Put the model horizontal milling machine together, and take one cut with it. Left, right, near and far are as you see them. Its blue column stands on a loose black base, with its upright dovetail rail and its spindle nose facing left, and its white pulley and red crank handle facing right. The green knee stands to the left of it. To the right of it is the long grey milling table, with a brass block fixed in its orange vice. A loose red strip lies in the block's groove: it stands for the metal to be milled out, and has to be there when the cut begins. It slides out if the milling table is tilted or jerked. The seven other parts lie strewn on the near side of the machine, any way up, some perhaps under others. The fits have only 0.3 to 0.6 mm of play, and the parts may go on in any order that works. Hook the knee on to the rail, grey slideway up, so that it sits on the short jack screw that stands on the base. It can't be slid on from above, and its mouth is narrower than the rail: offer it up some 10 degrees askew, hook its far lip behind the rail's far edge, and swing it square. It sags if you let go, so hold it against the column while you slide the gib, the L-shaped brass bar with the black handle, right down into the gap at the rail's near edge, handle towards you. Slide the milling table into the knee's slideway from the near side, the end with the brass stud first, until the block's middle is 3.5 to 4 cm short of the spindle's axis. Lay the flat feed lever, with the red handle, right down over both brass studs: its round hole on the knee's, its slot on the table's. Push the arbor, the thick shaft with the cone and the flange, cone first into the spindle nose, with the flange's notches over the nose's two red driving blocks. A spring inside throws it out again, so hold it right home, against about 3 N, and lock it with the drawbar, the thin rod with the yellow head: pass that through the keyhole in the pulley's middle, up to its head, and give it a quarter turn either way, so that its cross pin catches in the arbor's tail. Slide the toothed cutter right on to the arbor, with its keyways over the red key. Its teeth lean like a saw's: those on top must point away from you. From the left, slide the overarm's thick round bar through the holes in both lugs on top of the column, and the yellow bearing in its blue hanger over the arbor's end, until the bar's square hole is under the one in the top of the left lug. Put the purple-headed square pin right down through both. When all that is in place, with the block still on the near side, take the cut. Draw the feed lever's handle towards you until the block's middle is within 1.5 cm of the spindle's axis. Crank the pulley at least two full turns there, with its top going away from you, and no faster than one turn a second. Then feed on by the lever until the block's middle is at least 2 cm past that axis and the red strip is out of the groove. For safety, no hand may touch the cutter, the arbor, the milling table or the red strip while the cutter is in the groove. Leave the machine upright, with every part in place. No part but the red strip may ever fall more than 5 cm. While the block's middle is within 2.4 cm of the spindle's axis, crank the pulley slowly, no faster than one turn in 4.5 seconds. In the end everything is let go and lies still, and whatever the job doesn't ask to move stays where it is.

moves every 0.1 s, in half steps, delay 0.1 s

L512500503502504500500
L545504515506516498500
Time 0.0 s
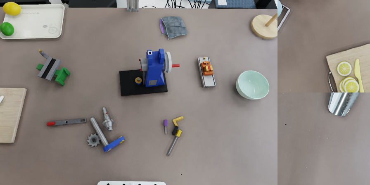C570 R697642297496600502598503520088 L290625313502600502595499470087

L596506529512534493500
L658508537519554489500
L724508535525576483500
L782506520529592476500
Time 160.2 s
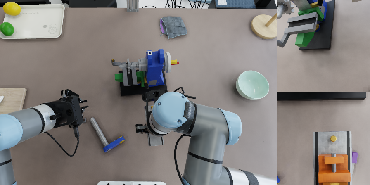C570 R517668273500600501599500510057 L453660297536582545521540411018

R508500508
R508500508
R506500506
R504502504
hold
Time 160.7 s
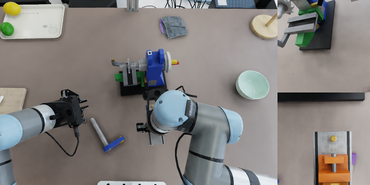C570 R518668274500600501599500510057 L453660297536582545521540411018

hold
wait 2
R471500520
R412494569
R354478618
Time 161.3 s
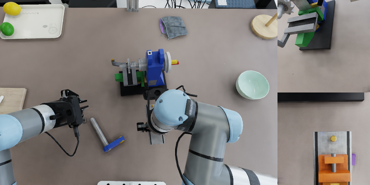C570 R518669275500600501599500510057 L453660297536582545521540411018

R341468633
R372470609
R414474573
R452482541
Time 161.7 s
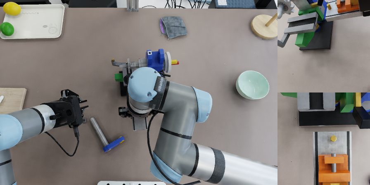C570 R501666288500600501599500510057 L453660297536582545521540411018

R475490519
R486494509
R492496504
R496496502
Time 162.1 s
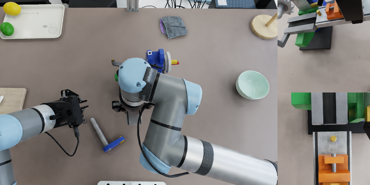C570 R497665292500600501599500510057 L453660297536582545521540411018

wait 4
R502500504
R501498512502498500490
R501500516
R501500516
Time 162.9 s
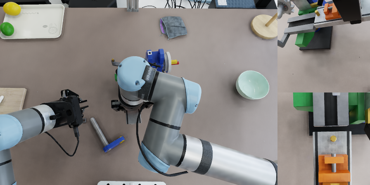C570 R497664293500600501599500511057 L453660297536582545521540411018

R499500512
R498500508
R498500504
R500502504
